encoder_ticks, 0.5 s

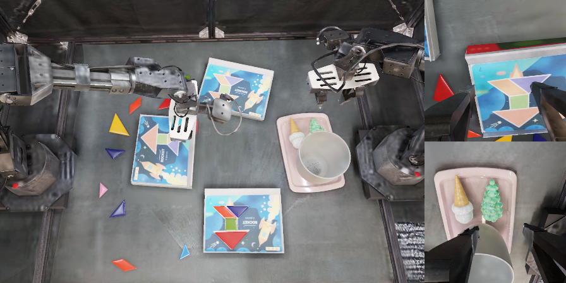R joints -34 -21 40 0 71 50, 127 -281 143, -2 -2 -100, 9 -100 2, 45. L joints 14 16 14 3 59 20, 104 83 73, 3 -1 -100, -99 15 -4, 61. Camera -279 25 918, 37 -1 -93, -3 -100 0
1657,1810,2507,2052,2854,2615,45,2210,2224,2203,2080,2722,2276,61

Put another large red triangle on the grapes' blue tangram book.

1657,1810,2507,2052,2854,2615,45,2342,2217,2204,2064,2734,2290,62
